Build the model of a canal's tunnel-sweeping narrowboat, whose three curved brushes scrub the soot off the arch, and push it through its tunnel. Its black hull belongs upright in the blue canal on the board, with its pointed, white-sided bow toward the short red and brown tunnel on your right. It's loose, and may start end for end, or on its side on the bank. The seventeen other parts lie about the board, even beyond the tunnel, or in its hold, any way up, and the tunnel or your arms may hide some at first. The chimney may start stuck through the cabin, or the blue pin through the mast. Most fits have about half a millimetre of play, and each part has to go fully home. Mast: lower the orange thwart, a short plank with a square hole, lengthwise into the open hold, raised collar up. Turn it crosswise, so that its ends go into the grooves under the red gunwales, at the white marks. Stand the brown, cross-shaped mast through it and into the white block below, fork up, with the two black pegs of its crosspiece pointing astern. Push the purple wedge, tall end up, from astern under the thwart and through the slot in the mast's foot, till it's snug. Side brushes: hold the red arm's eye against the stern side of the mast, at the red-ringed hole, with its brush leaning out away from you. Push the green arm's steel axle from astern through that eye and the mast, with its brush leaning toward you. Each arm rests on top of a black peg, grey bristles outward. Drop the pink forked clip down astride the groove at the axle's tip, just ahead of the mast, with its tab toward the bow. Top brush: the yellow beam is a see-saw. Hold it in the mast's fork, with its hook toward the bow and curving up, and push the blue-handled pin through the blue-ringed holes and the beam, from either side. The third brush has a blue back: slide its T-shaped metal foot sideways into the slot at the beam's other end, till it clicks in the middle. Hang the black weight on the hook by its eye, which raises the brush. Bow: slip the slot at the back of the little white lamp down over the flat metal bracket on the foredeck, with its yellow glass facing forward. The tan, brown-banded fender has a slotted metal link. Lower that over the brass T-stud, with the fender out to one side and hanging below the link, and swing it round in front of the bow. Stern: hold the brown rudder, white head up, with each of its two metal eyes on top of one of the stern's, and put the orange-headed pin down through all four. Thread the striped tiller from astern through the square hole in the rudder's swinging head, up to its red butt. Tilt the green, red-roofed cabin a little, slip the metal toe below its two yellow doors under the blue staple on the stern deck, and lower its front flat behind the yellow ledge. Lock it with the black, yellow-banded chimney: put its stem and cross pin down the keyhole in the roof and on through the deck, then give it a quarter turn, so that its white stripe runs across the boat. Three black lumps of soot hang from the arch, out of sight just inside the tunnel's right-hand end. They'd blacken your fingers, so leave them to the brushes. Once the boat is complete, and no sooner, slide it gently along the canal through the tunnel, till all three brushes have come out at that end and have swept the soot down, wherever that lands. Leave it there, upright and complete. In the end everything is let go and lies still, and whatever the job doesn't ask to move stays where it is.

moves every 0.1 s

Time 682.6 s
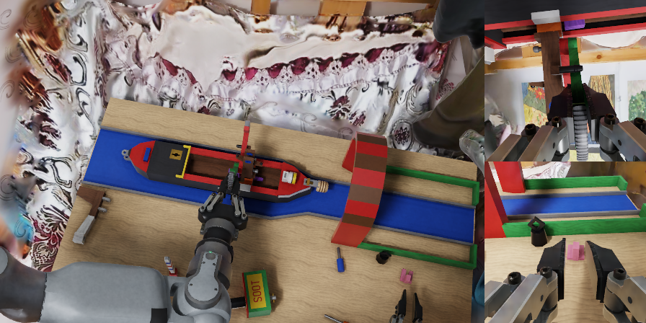C566 R584775304524536590596503473020e612723160 L501762359517532593402498518010e407694288

R502514501498503498500
R501511501498502499500
R500509501
R501507502499501499500
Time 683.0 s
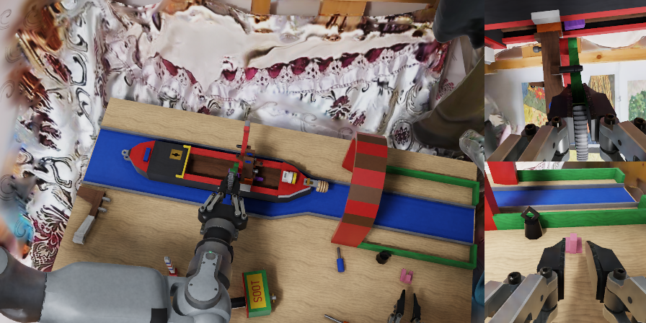C566 R585779305527537589596501471020e610727161 L501762359517532593402498518010e407694288

R501507502
R501507502499501499500
R501508502
R500505502
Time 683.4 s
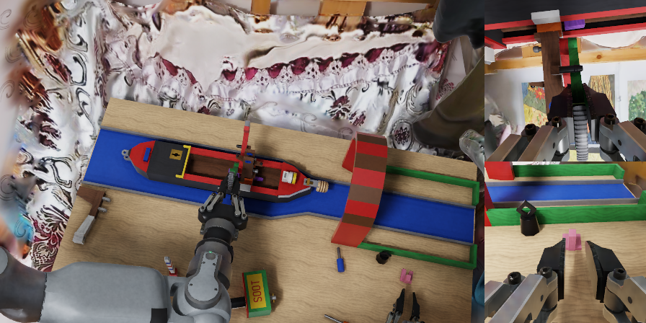C566 R585781306529537588595500469020e608729162 L501762359517532593402498518010e407694288

R500503500e494503499
Re495502498
R501502499
hold
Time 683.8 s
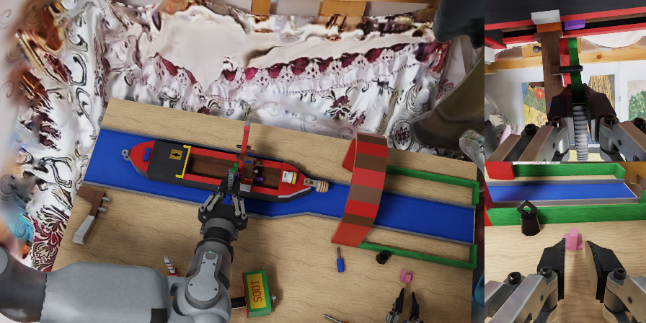C566 R585781306528537588595500470020e607729161 L501762359517532593402498518010e407694288

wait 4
R501502504
R502504508
R503504511
R503504511
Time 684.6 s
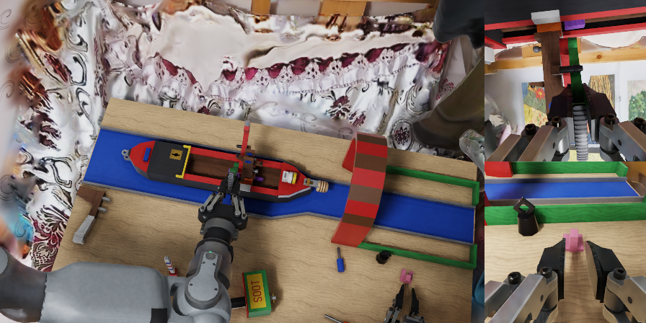C566 R586783309528538588595499470020e607731163 L501762359517532593402498518010e407694288

R503504509
R502503508
R501502505
R502501505
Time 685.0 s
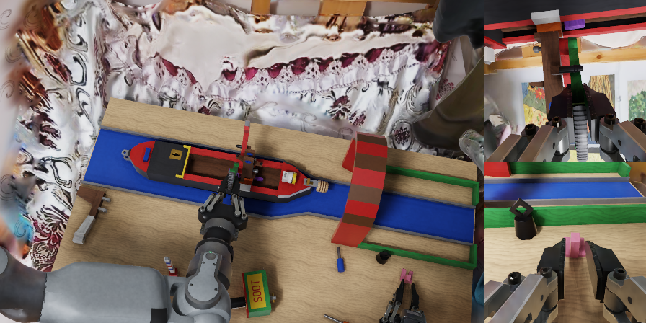C566 R586784311528538588595499470020e607733165 L501762359517532593402498518010e407694288

R502502505
R502502506
R502502506
R501501504500501501480
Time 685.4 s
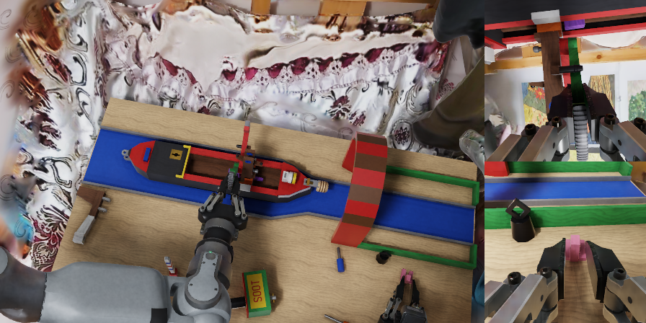C566 R587785313529538588595499469016e607735166 L501762359517532593402498518010e407694288

R501500502500501500480
R500499501500500500488
R499499501501500500494
R499499501501500500494
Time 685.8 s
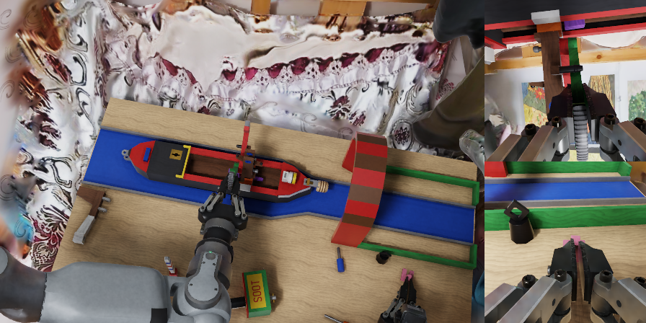C566 R587785313529537588595499469007e606735166 L501762359517532593402498518010e407694288

R499500500500500500494
hold
hold
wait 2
R500493500
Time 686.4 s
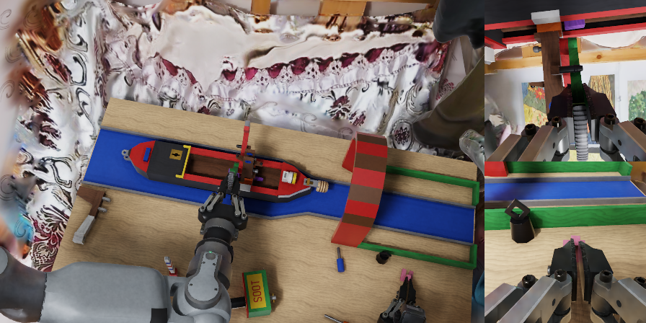C566 R587785313529538588595499469007e607735166 L501762359517532593402498518010e407694288

R500486500
R499480500503496498494
R499477500506492495494
R496477500509489493494
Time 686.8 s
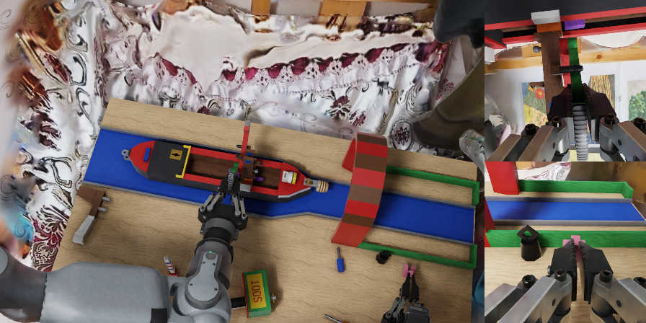C566 R586776314523530592597497476007e612731166 L501762359517532593402498518010e407694288

R492478501510487492494
R488480501510486491494
R486479502511486490494
R482477502511487490494e511491502
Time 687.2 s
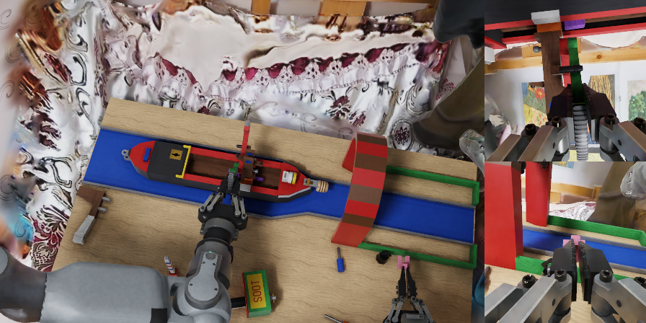C566 R579766315507512599599487495007e621724167 L501762359517532593402498518010e407694288

R480477503510488490494e507495502
R477474504511488490494
R475472505512488490494
R472471506512488490494
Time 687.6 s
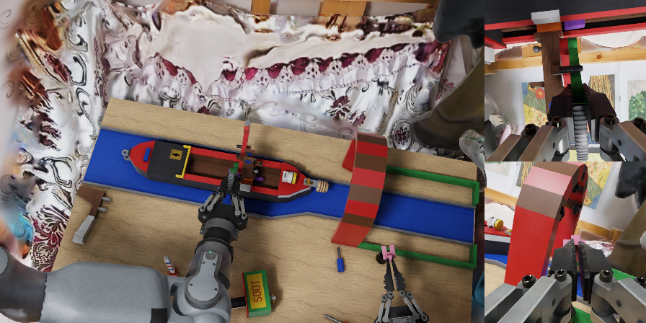C566 R569754316490495599596473508007e624724170 L501762359517532593402498518010e407694288

R470471506512489490494
R468470506512489489494
R466469506512489489494
R465467507513490489494e497514511
